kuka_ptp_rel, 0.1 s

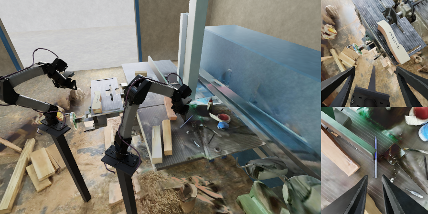R joints -26 111 80 -31 -7 -14, 433 -470 107, 47 -8 -88, -17 -99 0, 29. L joints 0 48 50 -61 -6 -11, 210 311 207, 51 12 -86, 23 -97 1, 85. Camera -468 -782 832, 72 38 -58, 47 -88 0

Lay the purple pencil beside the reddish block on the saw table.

R: PTP_REL {A1 -0.03, A2 0.10, A3 -0.22, A4 0.29, A5 0.02, A6 0.01}
R: GRIP(27.7)
L: GRIP(85.8)
